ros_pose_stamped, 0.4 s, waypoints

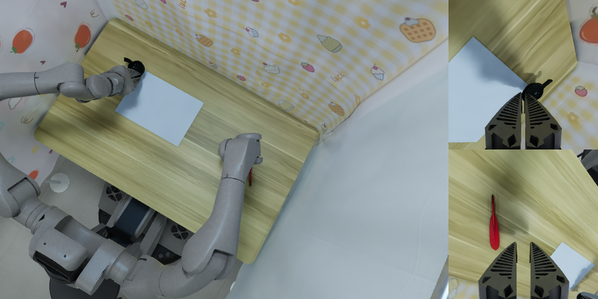R 483 -236 85, 3 22 -97, -57 80 16, 35. L 569 215 61, 49 5 -87, 61 70 38, 6. Camera 313 -319 1329, 14 8 -99, 50 -87 0
right_pose: {position: {x: 0.4827, y: -0.2355, z: 0.0855}, orientation: {x: -0.295, y: 0.949, z: 0.102, w: 0.049}}
right_gripper: {position: 0.0346}
left_pose: {position: {x: 0.5691, y: 0.2153, z: 0.0610}, orientation: {x: 0.371, y: 0.892, z: 0.121, w: 0.227}}
left_gripper: {position: 0.0060}

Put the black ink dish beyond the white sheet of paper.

right_pose: {position: {x: 0.4739, y: -0.2648, z: 0.0792}, orientation: {x: -0.293, y: 0.952, z: 0.077, w: 0.040}}
right_gripper: {position: 0.0361}
left_pose: {position: {x: 0.5841, y: 0.2424, z: 0.0547}, orientation: {x: 0.294, y: 0.920, z: 0.141, w: 0.219}}
left_gripper: {position: 0.0013}
